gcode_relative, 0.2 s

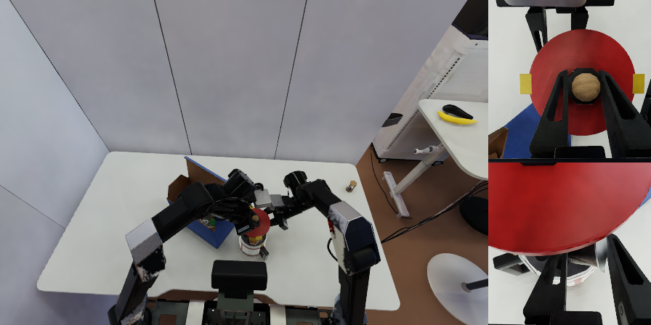R 277 -60 130, -25 83 -49, 96 27 -2, 32. L 248 -41 206, 16 -58 -80, -96 -27 0, 28. Camera -45 -3 853, 62 1 -78, 5 -100 3

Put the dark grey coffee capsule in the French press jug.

T1 G91 G1 X-1.1 Y2.1 Z-3.6 A0.0 B0.0 C0.0 S27.1
T2 G91 G1 X0.0 Y0.0 Z0.0 A0.0 B0.0 C0.0 S21.1
